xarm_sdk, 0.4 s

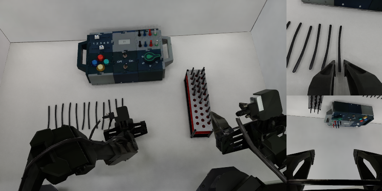R 168 -247 385, 79 22 -57, -23 97 6, 71. L 302 22 27, 73 8 -67, 11 -99 0, 13. Camera -31 -39 931, 43 -2 -90, -9 -100 -2
right.set_servo_cartesian([167.7, -247.1, 385.4, 173.9, 55.0, -171.6])
right.set_gripper_position(850)
left.set_servo_cartesian([302.4, 22.0, 27.4, 179.8, -47.6, 6.8])
left.set_gripper_position(158)

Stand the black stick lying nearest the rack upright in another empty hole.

right.set_servo_cartesian([167.6, -247.1, 385.6, 173.9, 55.0, -171.6])
left.set_servo_cartesian([301.7, 20.9, 21.1, 179.7, -47.7, 6.7])
left.set_gripper_position(171)
